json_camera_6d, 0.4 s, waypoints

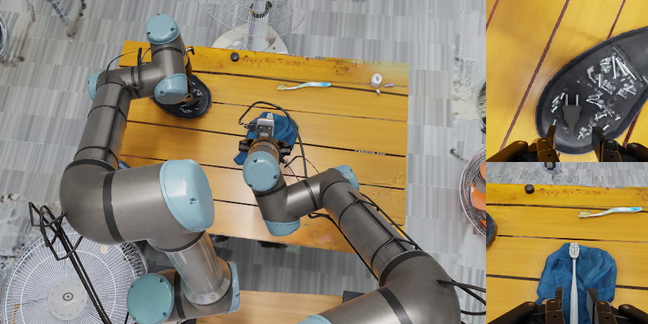R 64 -56 1157, 9 -25 96, 99 9 -7, 31. L -167 -216 1241, 6 28 96, -24 -93 28, 45. Camera 1207, -7 -28 -96
{"right": {"position": [0.064, -0.056, 1.157], "rotation": [0.067, -0.964, -0.259, 0.993, 0.088, -0.073], "gripper": 0.031}, "left": {"position": [-0.167, -0.216, 1.241], "rotation": [-0.969, 0.246, -0.007, -0.238, -0.929, 0.285], "gripper": 0.045}}

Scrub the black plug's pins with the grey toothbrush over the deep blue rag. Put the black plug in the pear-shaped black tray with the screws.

{"right": {"position": [0.063, -0.061, 1.144], "rotation": [0.068, -0.963, -0.261, 0.993, 0.090, -0.072], "gripper": 0.032}, "left": {"position": [-0.168, -0.221, 1.225], "rotation": [-0.969, 0.247, -0.006, -0.239, -0.930, 0.280], "gripper": 0.045}}
